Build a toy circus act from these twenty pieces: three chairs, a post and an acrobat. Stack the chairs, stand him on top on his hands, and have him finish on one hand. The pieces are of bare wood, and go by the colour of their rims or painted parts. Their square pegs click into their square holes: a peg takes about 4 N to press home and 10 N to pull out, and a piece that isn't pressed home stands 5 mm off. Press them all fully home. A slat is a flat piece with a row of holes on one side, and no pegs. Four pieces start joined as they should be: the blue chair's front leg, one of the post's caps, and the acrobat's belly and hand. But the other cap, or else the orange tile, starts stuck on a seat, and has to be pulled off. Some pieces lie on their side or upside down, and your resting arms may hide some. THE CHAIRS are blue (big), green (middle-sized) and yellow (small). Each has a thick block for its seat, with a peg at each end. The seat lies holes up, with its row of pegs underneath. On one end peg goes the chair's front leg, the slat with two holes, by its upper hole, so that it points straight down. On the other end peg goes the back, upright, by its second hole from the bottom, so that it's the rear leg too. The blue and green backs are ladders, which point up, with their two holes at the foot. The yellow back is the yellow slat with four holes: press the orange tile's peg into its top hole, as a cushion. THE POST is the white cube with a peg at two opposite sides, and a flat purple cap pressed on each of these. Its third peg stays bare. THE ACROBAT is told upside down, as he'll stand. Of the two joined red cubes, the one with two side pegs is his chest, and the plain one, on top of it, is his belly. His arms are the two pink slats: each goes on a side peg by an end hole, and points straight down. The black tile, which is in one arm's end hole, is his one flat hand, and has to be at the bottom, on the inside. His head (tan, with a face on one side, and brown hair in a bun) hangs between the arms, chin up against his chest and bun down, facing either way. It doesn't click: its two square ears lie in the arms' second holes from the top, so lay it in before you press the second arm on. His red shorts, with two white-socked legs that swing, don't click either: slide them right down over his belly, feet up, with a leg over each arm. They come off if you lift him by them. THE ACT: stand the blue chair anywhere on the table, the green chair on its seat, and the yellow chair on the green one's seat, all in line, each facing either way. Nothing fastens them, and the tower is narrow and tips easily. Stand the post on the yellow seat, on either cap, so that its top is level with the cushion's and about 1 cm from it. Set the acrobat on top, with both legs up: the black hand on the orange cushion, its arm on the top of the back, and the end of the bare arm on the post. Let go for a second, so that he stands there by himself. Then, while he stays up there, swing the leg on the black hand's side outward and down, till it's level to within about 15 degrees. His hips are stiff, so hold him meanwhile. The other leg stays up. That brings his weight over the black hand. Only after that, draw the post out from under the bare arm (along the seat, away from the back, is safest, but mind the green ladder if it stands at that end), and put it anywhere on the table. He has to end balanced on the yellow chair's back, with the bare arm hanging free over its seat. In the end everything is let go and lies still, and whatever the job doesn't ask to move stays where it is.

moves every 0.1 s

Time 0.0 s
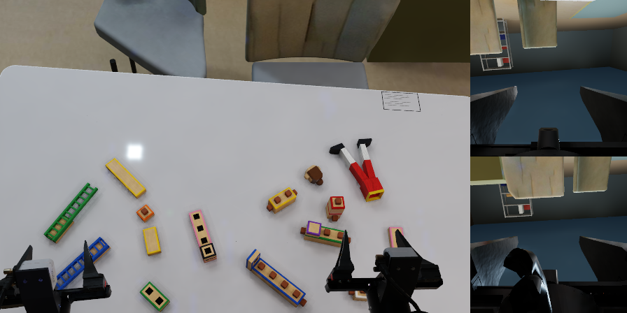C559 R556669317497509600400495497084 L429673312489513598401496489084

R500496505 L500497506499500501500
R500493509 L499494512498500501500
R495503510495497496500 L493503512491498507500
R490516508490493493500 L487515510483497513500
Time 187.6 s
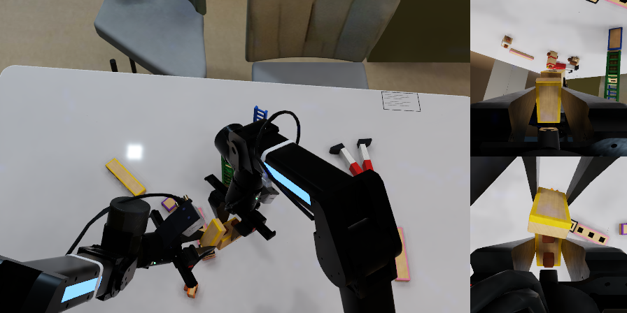C559 R498710330476592470434507575031 L489703324575558531451518585031

L502507496504495499490
R498500500 L502506496508490496490
R497500501 L503502499510488494490
R497499502 L502501500510487493490
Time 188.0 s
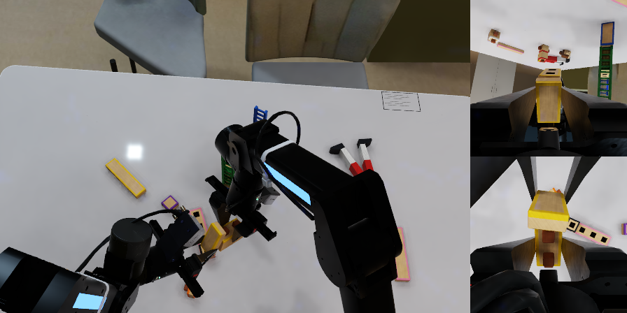C559 R498710330477592469434508574031 L489705323573550546442511580031

R497499501 L501500501510488494490
R497499501 L501499501510489494490
R498499501 L502499503506493496490
L503499504502497498490
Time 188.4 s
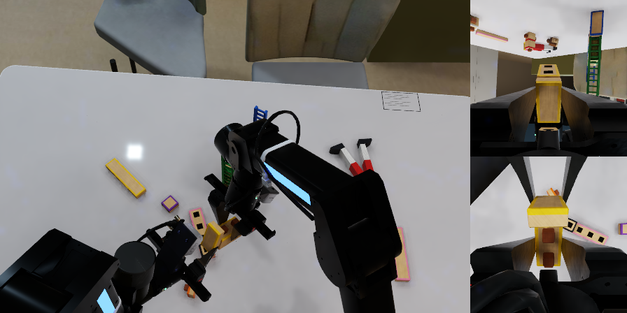C559 R497710331476592470434507575031 L489705324569541560433506574031

R494497494497500503490 L506500504
R490495489495500504490 L508500504501501499490
R488494488495499505490 L507500503
R487494487495499506490 L505499502498501501490
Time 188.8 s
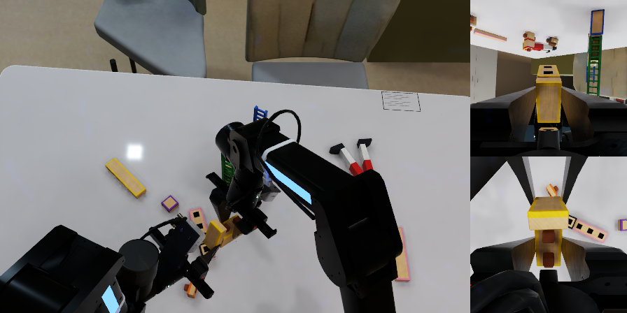C559 R498710332477593472434507575031 L490706326569542560433506574031

R486494487494499507490 L504498501495500502490
R485494487494499507490 L504499500497497499490
R485493487494499507490 L504500500502493496490
R484493487494499507490 L502499501506498495490
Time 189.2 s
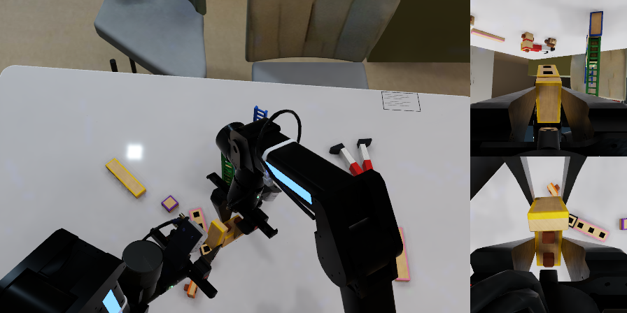C559 R499710332478593472434507575031 L491705326567541562430506572031

R483493487494499507490 L501499502508505496490
R483493487494500508490 L501499501504509500490
R486494486494500507490 L502499500500509504490
R488495487494500506490 L503500499498503503490
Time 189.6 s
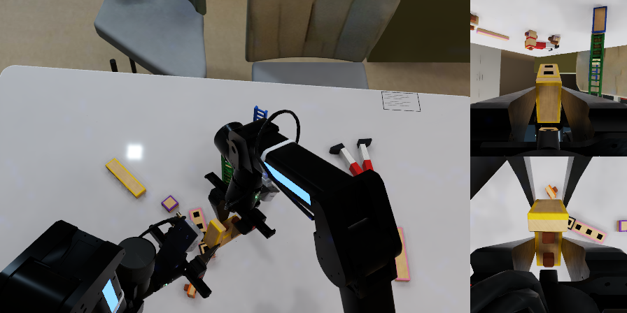C559 R498710332477593472434506575031 L490706326571540558435506576031

R488494487494499506490 L504499499499497501490
R491495489495500505490 L502498498500496500490
R494496492496500504490 L499497497
R495498496497501503490 L497497498
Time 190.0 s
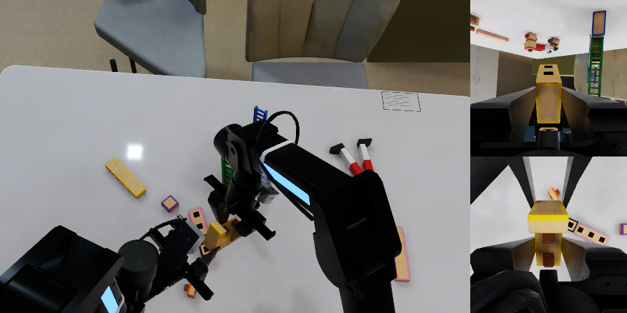C559 R497710330477592470433507574031 L490706325569541559433507574031

R498498499499501502490 L496496498
R501500502500501500490 L495496497
R502501503 L497497498
R504501504 L499498499
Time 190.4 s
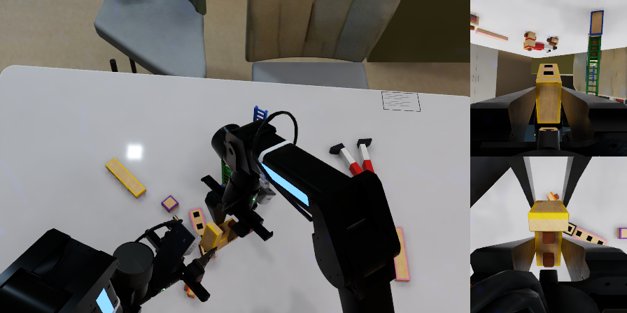C559 R496709330475592469433506574031 L489705324569541560433507574031

R506502503
R506502503
R506502503
R506502503
R505502503
R505502504
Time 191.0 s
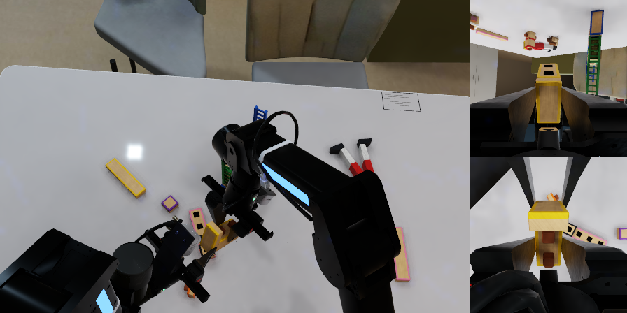C559 R496709329475591469433507574031 L489705324569540560433506574031

R505502503
R504502503
R504502503
R503502502
R503502502
R503502503
R503502502
R503502502
R503502502
R503502501
R503501501
R503501502
R503501502
R503501502
R502501501
R502501501
R502501501 L500500500499500501516
R502501501 L501500500499500501516
R502501501 L500500500499500500512
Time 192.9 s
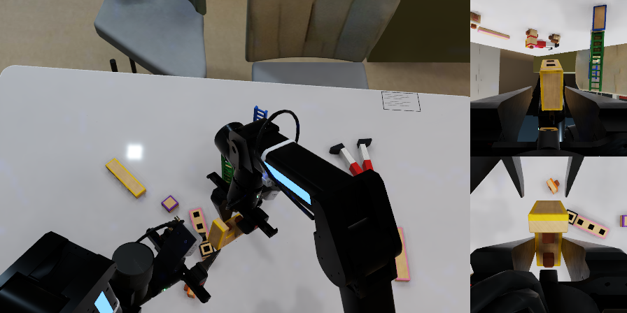C559 R499711332480594474434507575031 L490703324570539559434505575043

R490496492496500506490 L497504501
R486495490495499507490 L497504501
R489495492496500506490 L498504501
R494497495498500503490 L498503501
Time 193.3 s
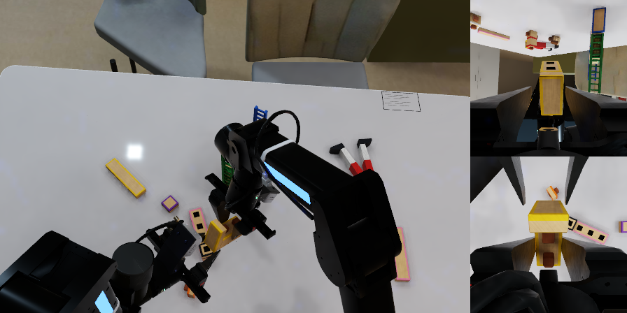C559 R498710331477593470434507575031 L489704324570540559434506575045

R497498498 L499502501
R498498499
R499498500
hold
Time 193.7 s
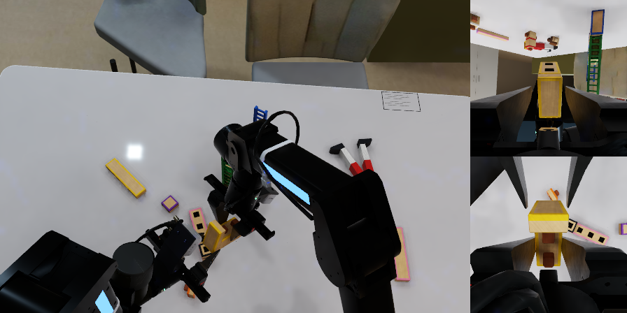C559 R497710330476592470434507575031 L489704324569541559433506574045

hold
L494495496
L489491492
L478489501493494501500
L470490512485488501500
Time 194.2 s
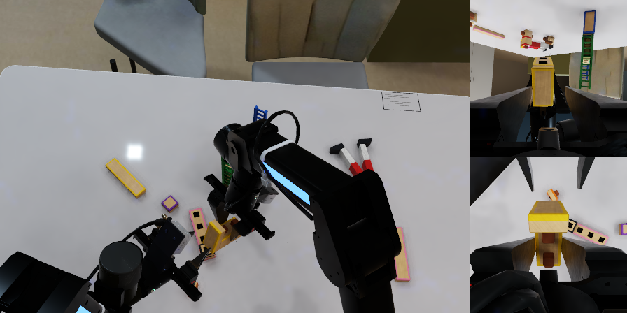C559 R497710330476592470434507575031 L485701323567542561430507571045

L466502523478481501514
L468514527474478501514
L469519531474476502508
L470520534475475502500
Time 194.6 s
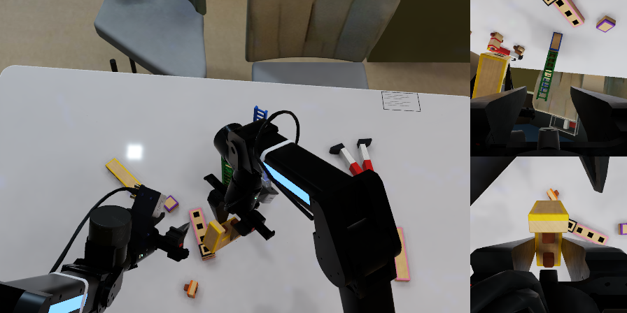C559 R497710330476592470434507575031 L471703336547562563412525541058

L470523535476474502500
L470524535477474502500
L469525536479473502500
L469527536480472503500
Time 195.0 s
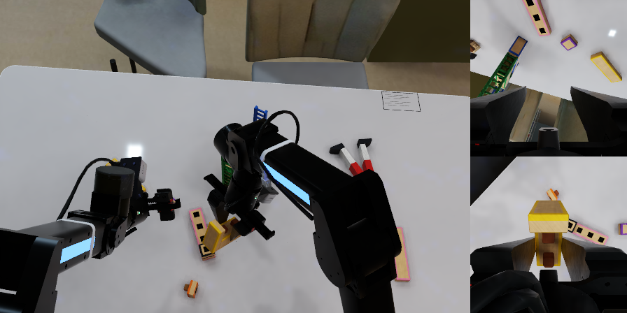C559 R497710330476592470434507575031 L459712351525579555405530501058

L469529536480472504500
L468530536480471505500
L467533536481471506500
L466535535481470507500
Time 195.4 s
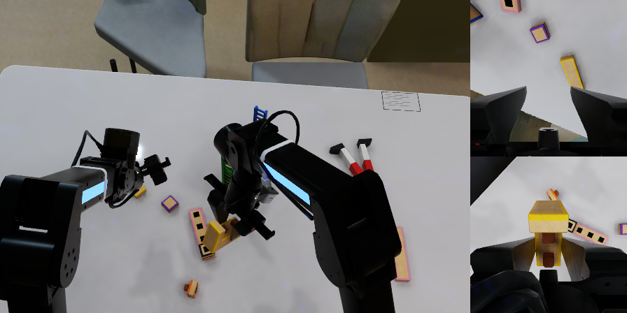C559 R497710330476592470434507575031 L447723368503591540410520461058

L466541533482471508500
L466545532483471509500
L473544520487478507500
L480541509490485506500
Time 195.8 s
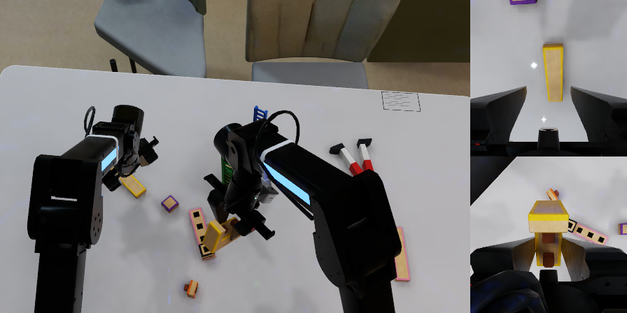C559 R497710330476592470434507575031 L437739380486596522426504433058

L489529503494493503500
L494520499497497502500
L496509498
L497504500
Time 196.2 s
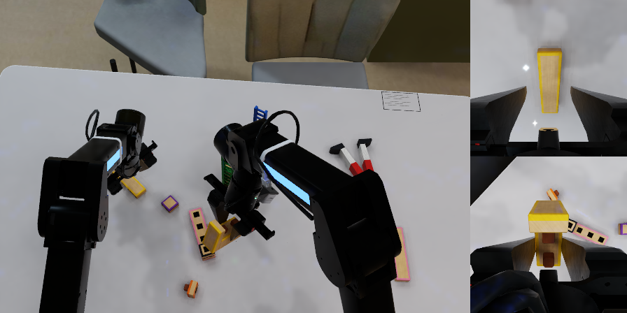C559 R497710330476592470434507575031 L435746380484597518429501430058

L497502500
L497502499
L497503499
L497503499
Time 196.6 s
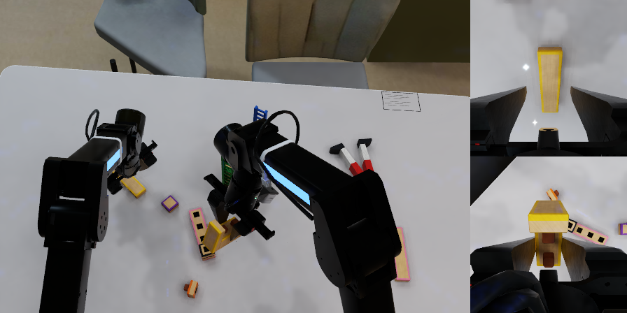C559 R497710330476592470434507575031 L435746380483597518429501430058

L498502499
hold
hold
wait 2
L499507500
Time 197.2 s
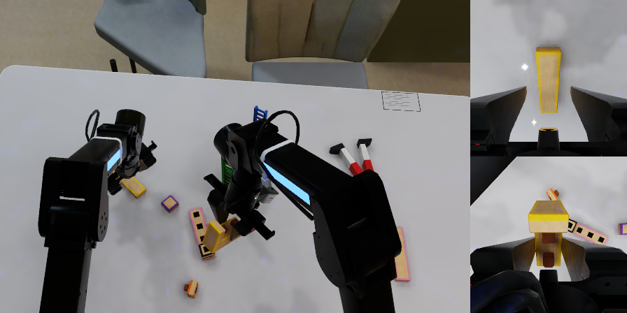C559 R497710330476592470434507575031 L435746380483597518429500430058

L499511501
L499512501
L499509502
L500506503
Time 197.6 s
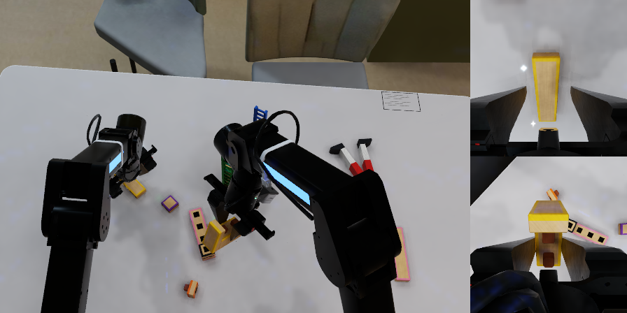C559 R497710330476592470434507575031 L434751380482597517429499429058

L500506503
L500506503
L500507503
L500506502
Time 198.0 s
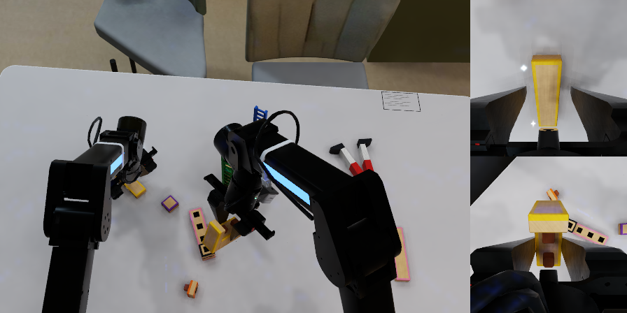C559 R497710330476592470434507575031 L434753380482597517429499429058

L500503502500500500460
L500500502500500500460
L500499501500500500460
L500500499500500500470
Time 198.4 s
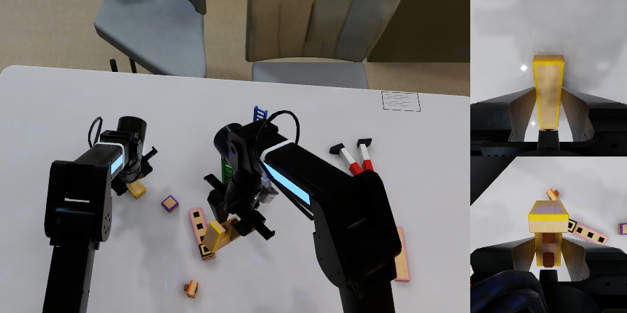C559 R497710330476592470434507575031 L434754381482597517429499429031

L500500500500500500470
L500500500500500500470
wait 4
R504503503501499501490 L500494500
R508506506501498502490 L500489500
R507510505508491509490 L505477494499500498490
R503512502514485514490 L511465491499499495490
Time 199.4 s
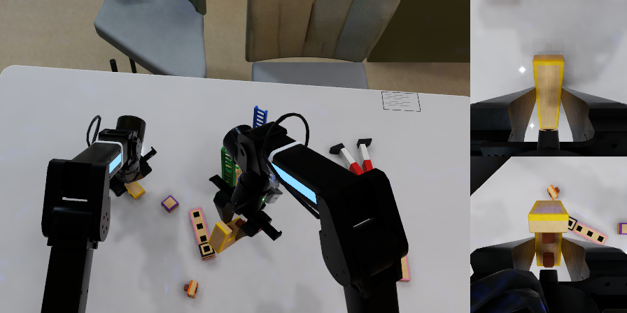C559 R500713331472592472430500571031 L434750378483597515430498429031

R497511500519481517490 L521463485497497491490
R493508501522479519490 L527468479495495488490
R493508502523479518490 L532475471493494487490
R493508502524479517490 L533477469492493487490
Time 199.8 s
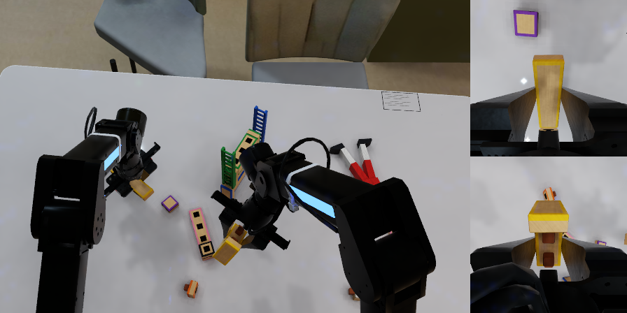C559 R499716328457589484418470549031 L443738370496600508435503424031

R492507502525479515490 L533477470491493487490
R492506502526479515490 L533477470491492486490
R492506503527479514490 L532477468490492487490
R492505503528480514490 L533477468489492488490
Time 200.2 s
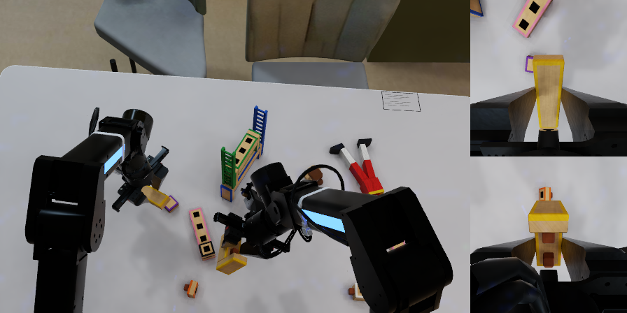C559 R498720326444583495418446516031 L455730360511599497444504417031

R492504503529480513490 L533477469488491488490
R492503503530480512490 L533477468488491489490
R492503503531481511490 L532477467487491489490
R492502502531481511490 L533477467487491490490
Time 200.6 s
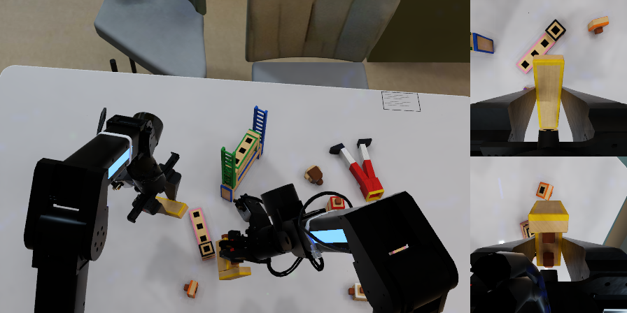C559 R496723324434575505425436484031 L465724350523596486452499412031

R492502503532482510490 L533477466486490490490
R492503502532482509490 L533477466485490491490
R493502501533482508490 L532478466485490492490
R493501501534483508490 L532480465485490492490
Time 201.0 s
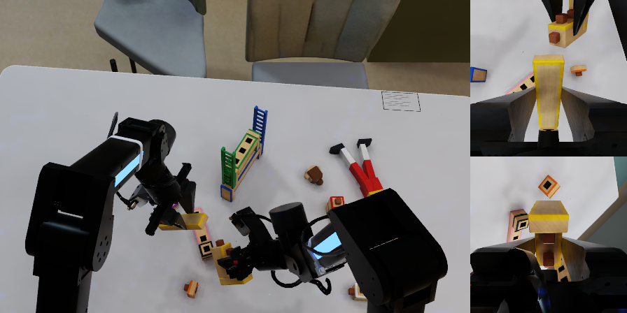C559 R495726322423563515442442443031 L478716337537589473464487408031

R493500501530485507490 L528487469488492494490
R494498501526488506490 L522494474491494495490
R495496502519491505490 L514500484495497497490
R496496502514494503490 L509502492498499498490
